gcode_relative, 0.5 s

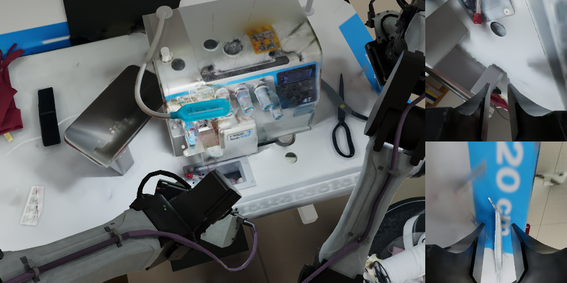R 403 -601 19, 30 -14 -94, 0 -99 14, 32. L 258 -47 70, 59 -8 -81, -67 50 -54, 22. Camera -28 -64 779, 45 -13 -88, -27 -96 0

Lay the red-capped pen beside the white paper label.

T1 G91 G1 X5.8 Y2.7 Z42.1 A-3.5 B-5.1 C-0.6 S33.4
T2 G91 G1 X8.3 Y-49.7 Z-14.7 A1.4 B0.5 C0.0 S20.6
